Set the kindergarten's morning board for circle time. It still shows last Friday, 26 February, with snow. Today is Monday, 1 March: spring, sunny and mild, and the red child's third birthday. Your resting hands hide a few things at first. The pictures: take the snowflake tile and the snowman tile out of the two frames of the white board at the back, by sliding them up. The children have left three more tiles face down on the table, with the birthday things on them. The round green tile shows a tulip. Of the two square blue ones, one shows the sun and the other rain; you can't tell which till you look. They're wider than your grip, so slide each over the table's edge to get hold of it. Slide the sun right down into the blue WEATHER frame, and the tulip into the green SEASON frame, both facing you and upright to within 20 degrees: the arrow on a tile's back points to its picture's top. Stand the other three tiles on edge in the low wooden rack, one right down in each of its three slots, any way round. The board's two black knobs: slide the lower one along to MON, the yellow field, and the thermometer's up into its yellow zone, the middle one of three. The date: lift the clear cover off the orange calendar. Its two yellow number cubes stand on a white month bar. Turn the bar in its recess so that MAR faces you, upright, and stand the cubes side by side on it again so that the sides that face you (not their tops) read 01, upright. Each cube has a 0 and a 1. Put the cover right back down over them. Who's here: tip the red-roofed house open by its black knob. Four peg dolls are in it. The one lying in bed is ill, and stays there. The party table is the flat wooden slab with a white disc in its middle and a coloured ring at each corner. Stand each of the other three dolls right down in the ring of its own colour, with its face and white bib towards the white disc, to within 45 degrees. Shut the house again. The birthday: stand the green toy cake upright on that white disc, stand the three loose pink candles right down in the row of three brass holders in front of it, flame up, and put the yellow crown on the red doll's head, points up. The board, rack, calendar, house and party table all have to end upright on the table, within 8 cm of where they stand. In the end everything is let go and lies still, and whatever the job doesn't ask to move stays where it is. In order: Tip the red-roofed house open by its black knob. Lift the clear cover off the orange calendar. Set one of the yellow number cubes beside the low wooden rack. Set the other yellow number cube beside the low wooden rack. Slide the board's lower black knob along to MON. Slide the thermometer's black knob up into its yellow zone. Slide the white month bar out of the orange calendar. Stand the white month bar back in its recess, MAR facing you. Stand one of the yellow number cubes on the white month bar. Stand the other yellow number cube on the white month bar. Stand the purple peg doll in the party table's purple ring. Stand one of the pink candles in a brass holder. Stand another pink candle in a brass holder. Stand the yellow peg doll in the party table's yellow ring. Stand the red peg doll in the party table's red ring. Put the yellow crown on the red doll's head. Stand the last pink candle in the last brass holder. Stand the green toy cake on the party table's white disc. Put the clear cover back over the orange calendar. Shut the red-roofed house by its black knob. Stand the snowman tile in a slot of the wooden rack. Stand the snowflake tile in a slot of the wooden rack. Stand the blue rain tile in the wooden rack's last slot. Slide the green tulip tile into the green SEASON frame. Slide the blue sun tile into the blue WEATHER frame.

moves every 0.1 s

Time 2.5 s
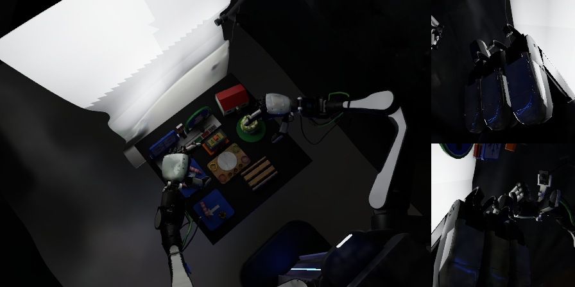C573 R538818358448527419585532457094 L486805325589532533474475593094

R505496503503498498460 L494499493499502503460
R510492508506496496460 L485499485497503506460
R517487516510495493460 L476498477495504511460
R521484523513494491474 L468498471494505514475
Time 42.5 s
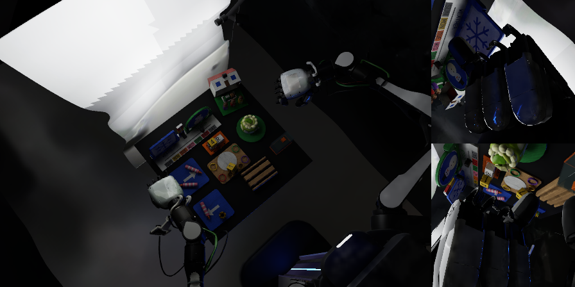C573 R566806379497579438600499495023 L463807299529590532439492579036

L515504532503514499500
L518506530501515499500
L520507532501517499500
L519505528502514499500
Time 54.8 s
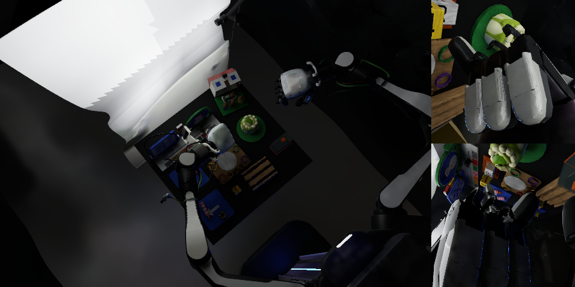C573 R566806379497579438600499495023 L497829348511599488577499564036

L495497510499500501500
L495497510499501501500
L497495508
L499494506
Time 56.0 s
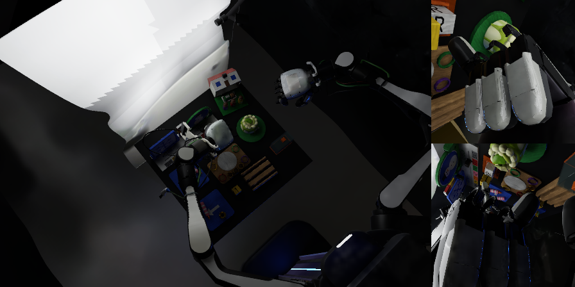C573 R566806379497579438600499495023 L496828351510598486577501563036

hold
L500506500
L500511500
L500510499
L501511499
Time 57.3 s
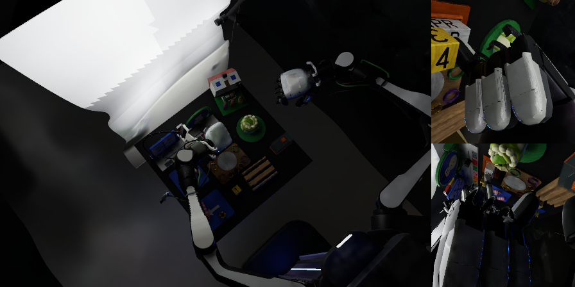C573 R566806379497579438600499495023 L495835351511599487577500564029

L501502499500500500483
L501502499499500500491
L501502499499500500491
L501501500500500500491
L502501500
L501501499
L501501499
L500501500
L499496500
L497492499500499500490
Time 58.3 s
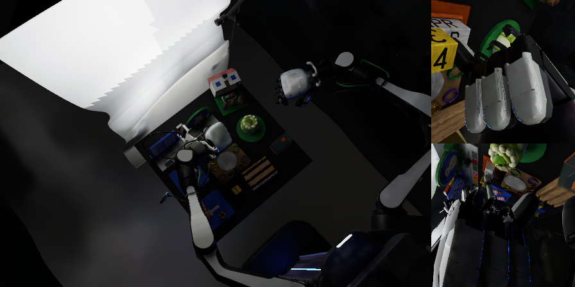C573 R566806379497579438600499495023 L495835351511598486577500564025

L504481494504501500490
L513473488507504498490
L516477478508504497490
L516486470507502498490
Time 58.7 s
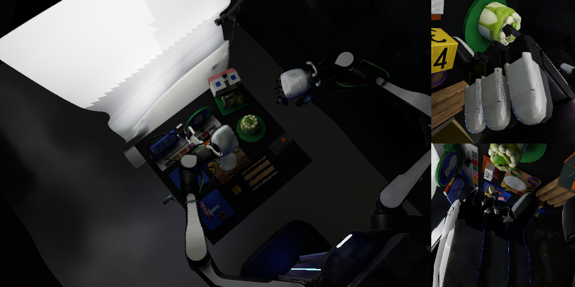C573 R566806379497579438600499495023 L502828346513599494580493560025

L517492465506501498490
L510495474503501499490
L509496474502500499490
L512497471503498499490
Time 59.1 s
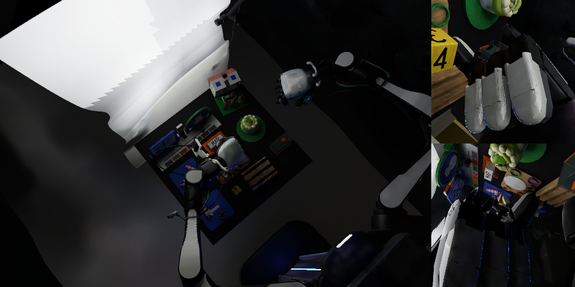C573 R566806379497579438600499495023 L508827337514599500580489558025

L516498464502498499490
L512500472
L510501473
L512502470500497500490
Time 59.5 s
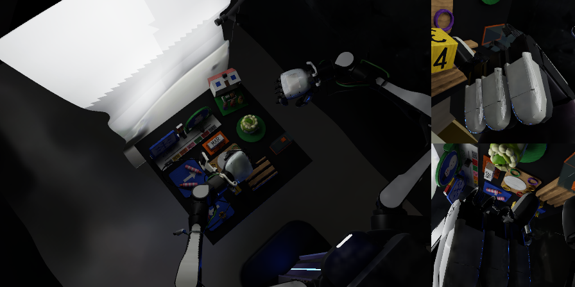C573 R566806379497579438600499495023 L514827326514599502580487559025

L514504464499497500490
L511503472
L510505473497498500490
L512507471496497501490
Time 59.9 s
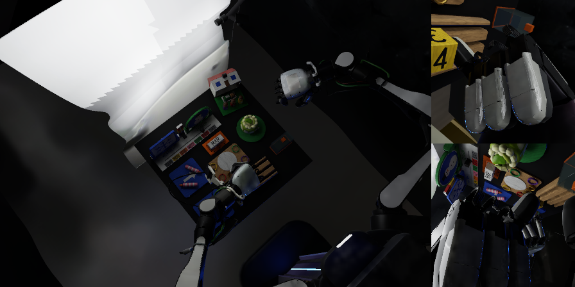C573 R566806379497579438600499495023 L519830315514599500578489561025

L515509465495497502490
L512505474496498501490
L511508475495498500490
L510510475495499501490
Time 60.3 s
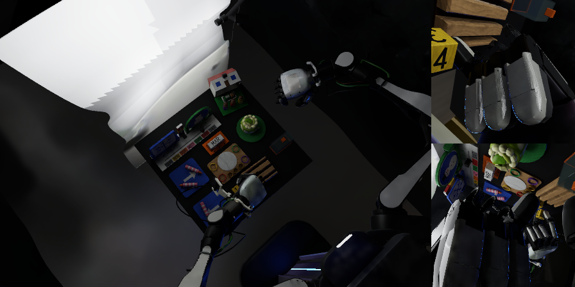C573 R566806379497579438600499495023 L524834304512599495577494564025

L510512474494499501490
L510508480496499501490
L506505486497499501490
L504507491
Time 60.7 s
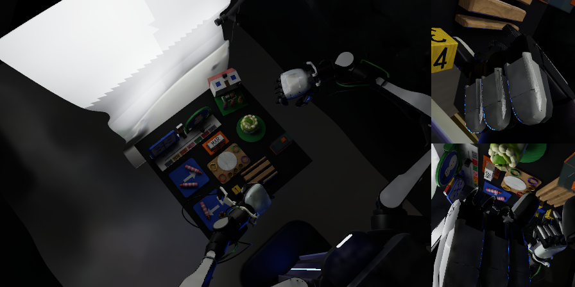C573 R566806379497579438600499495023 L528837297511599490577498564025

L502508495498500500490
L502509495
L502507498
L502507498499500500490
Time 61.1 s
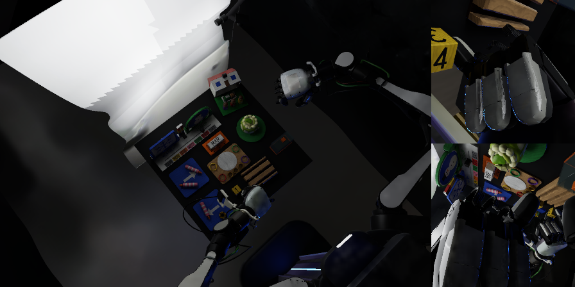C573 R566806379497579438600499495023 L528840295511599487576500565025

L502506498
L501504499
L500504500
L500504502
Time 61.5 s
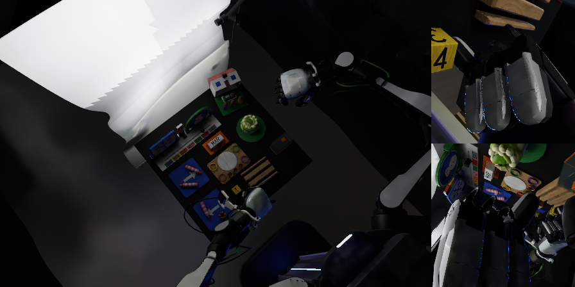C573 R566806379497579438600499495023 L529842294511599487577500564025

L500503502
L500501501
hold
hold
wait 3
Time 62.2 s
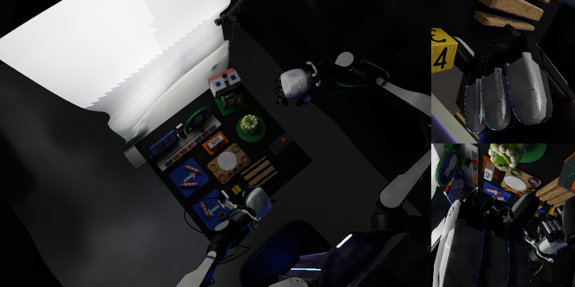C573 R566806379497579438600499495023 L529842295511599487576500564025

hold
L500501501500500500516
L500501501500500500516
L500501500500500500510
